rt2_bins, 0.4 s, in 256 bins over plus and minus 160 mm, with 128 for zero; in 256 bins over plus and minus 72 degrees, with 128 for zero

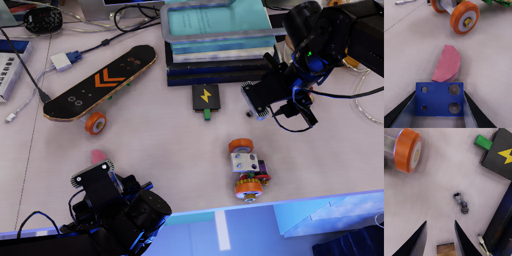R 408 -190 76, 8 22 -97, 93 34 16, 31. L 296 177 11, 79 36 -50, 41 -91 -1, 54. Camera 77 17 605, 49 -5 -87, -11 -99 0

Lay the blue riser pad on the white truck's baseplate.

0 148 117 123 130 125 134 169 128 128 128 128 128 128 219
